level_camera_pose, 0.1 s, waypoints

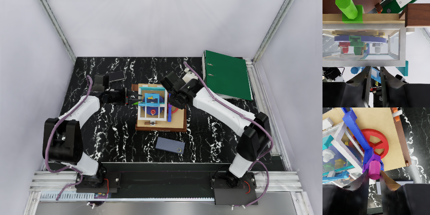R 60 770 485, 2 81 59, 91 22 -34, 17. L -113 787 523, 73 58 37, 3 -57 82, 16. Camera 968, -1 86 51, 100 1 0
R515692371502581559591522466017 L472697381573558537503443582016

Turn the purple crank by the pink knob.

R516693370503581558600501494002 L472697381573558537504443582016
